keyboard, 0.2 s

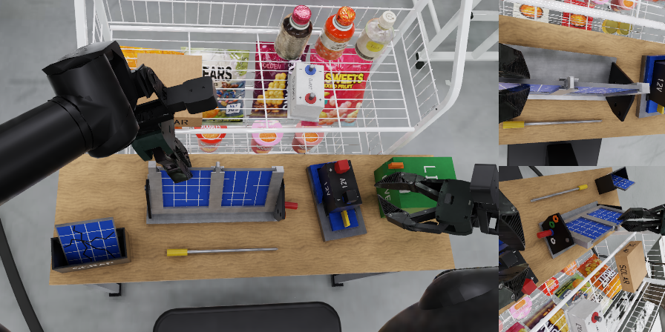R 360 754 213, -73 62 29, 38 1 93, 30. L -3 815 259, 41 88 -22, 9 -28 -96, 6. Camera 854, 13 94 32, 99 -14 0

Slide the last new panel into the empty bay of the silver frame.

L> a1 x6
